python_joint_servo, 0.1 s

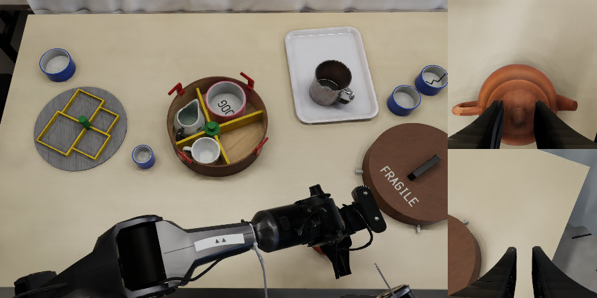R joints -63 35 -35 0 49 0, 94 -474 243, 33 -65 -69, -89 -47 2, 14. L joints -74 133 -109 -2 52 2, 154 -214 72, 11 -32 -94, -96 -29 -2, 27. Camera 8 -16 849, 37 3 -93, 3 -100 -1
right.servo_j([-1.106, 0.606, -0.616, 0.001, 0.856, 0.001])
right.gripper.move(0.014)
left.servo_j([-1.287, 2.319, -1.903, -0.032, 0.908, 0.034])
left.gripper.move(0.027)

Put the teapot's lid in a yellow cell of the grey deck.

right.gripper.move(0.013)
left.servo_j([-1.287, 2.318, -1.905, -0.032, 0.911, 0.034])
left.gripper.move(0.016)
